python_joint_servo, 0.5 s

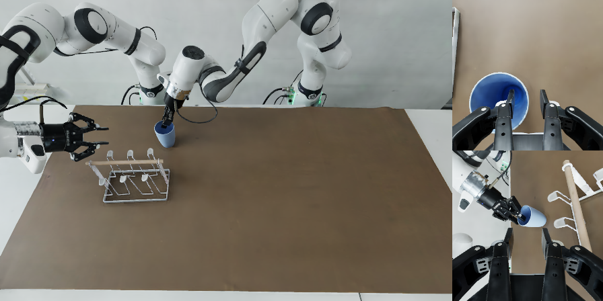R joints -39 42 38 -59 19 57 -62, 555 -404 273, -53 64 -56, 69 -6 -72, 39. L joints -50 28 -19 -99 -1 150 26, 334 -282 93, 5 -42 -90, -100 -6 -3, 38. Camera 1051 -44 883, -59 1 -81, 0 100 2
right.servo_j([-0.677, 0.725, 0.671, -1.029, 0.337, 0.999, -1.091])
right.gripper.move(0.039)
left.servo_j([-0.867, 0.487, -0.336, -1.731, -0.017, 2.624, 0.460])
left.gripper.move(0.038)

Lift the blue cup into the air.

left.servo_j([-0.859, 0.476, -0.342, -1.743, -0.027, 2.634, 0.465])
left.gripper.move(0.000)
